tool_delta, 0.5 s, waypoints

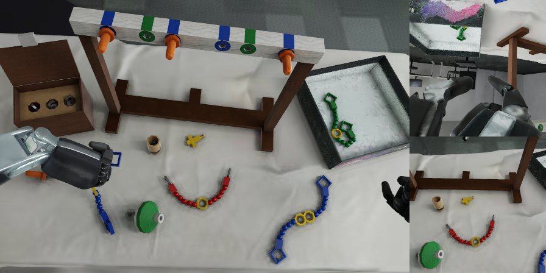R 399 561 164, -19 56 81, -96 8 -28, 21, tips 9 19 126, 9 72 143, -2 35 87, -18 32 83, -36 29 82. L -156 614 206, 38 87 32, 65 0 -76, 12, tips -8 15 126, -4 60 142, 4 34 85, 21 31 80, 37 31 78. Camera 757, 6 91 41, 100 -7 0

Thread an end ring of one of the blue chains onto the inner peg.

R500500500500500500507t500501500i500499500l500500500 L578497432524535502488t500500500m500500500l500500500
